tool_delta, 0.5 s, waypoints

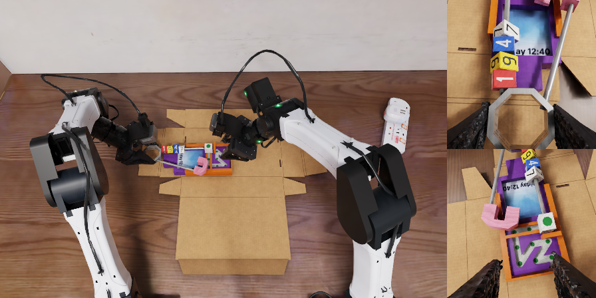R -2 712 408, -63 78 7, 13 1 99, 43. L -212 767 425, 66 75 -4, 2 -8 -100, 52. Camera 818, -1 87 50, 100 1 0

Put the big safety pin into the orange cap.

R500500500500500500501 L512501515499501498459
